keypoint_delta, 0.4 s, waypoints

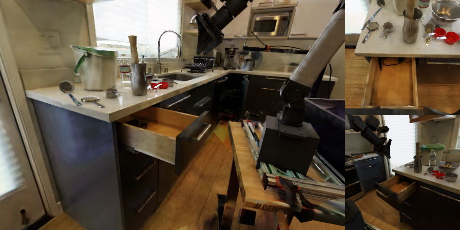R 117 -11 669, -66 67 35, 47 1 88, 73. Camera 213, 1 35 94, 100 -4 0

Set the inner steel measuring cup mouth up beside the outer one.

R471523503508489537476488476
